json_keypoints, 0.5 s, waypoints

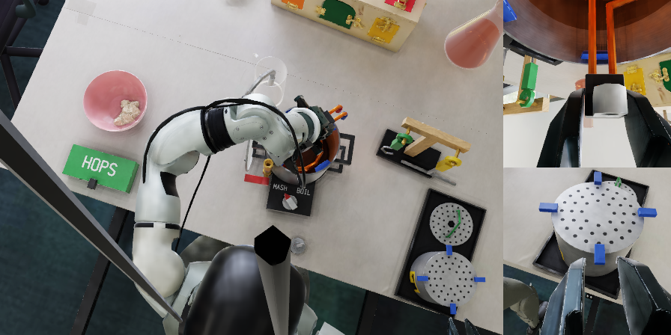R 116 -365 105, 79 31 -53, 37 -93 1, 21. L 359 -7 169, 52 -35 -78, 55 83 0, 26. Camera 87 24 936, 18 7 -98, 38 -92 0
{"right": {"points": [21.3, -401.9, 168.0, 108.6, -345.5, 104.7, 124.0, -383.6, 105.2]}, "left": {"points": [296.5, 34.8, 262.4, 371.8, 12.3, 168.8, 346.3, -25.9, 168.8]}}

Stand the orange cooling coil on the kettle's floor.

{"right": {"points": [21.0, -402.1, 168.2, 108.5, -345.7, 105.0, 124.0, -384.7, 105.7]}, "left": {"points": [296.4, 33.9, 247.4, 365.4, -0.3, 154.8, 354.2, -16.9, 154.8]}}
